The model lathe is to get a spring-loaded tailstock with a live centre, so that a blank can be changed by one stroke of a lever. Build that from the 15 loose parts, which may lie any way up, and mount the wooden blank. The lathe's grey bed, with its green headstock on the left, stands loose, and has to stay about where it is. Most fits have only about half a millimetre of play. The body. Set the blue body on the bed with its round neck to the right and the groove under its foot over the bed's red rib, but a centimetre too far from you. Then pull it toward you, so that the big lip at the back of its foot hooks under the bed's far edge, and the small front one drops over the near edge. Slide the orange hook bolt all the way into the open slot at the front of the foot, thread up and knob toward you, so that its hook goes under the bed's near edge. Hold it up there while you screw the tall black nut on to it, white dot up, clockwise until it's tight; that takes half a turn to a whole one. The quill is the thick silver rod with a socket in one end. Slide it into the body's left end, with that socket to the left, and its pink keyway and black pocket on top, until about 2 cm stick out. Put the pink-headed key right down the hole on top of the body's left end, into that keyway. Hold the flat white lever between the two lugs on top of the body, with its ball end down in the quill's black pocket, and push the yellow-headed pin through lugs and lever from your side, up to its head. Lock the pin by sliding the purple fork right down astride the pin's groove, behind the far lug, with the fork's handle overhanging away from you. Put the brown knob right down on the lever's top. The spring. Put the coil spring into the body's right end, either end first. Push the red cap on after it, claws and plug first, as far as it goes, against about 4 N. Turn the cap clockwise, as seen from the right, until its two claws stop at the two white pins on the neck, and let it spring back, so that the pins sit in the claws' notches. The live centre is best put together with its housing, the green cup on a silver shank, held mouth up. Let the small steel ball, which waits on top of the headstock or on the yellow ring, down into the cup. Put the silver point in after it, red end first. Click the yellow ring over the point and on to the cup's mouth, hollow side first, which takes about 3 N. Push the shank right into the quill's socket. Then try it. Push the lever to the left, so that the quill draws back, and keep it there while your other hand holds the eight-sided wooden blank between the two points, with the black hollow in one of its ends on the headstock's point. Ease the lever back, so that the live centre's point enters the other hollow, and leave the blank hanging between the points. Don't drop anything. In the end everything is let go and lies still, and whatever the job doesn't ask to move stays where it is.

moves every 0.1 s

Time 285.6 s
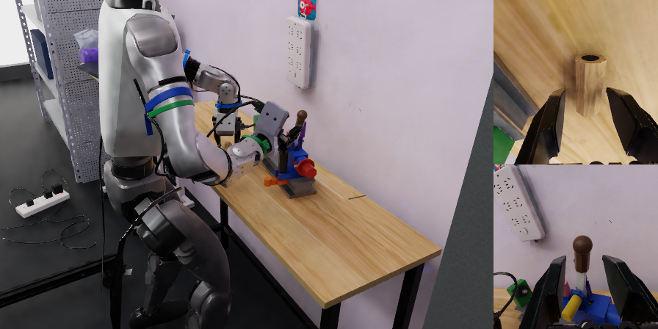C529 R528600479566485573574528439037e479587412 L488645530500600501400500504040e447578530

L497514501
L497510500
L498507500
L498503500500500500492
L498502500500500500492
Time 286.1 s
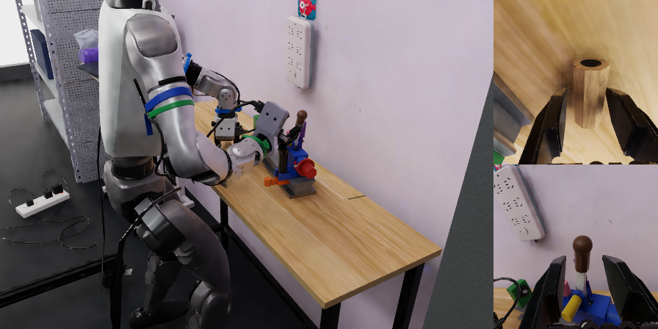C529 R528600479566485573574528439037e479587412 L488648530500600501400500504035e448579529

L499501500500500500495
L498501500
L497501500
L498501500
L498501500500500501469
L499501500500500501469
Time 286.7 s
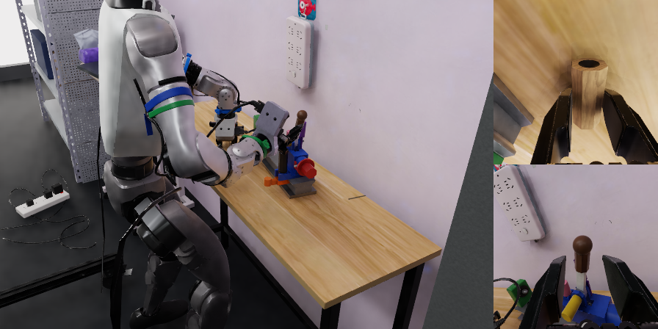C529 R528600479566485573574528439037e479587412 L488648530500600501400500504026e448579529

L499500500500500500475
L499500500500500500475
L499500500500500500475
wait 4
L500496500
L500492500
L502481499499500498490
L506472498499499495490
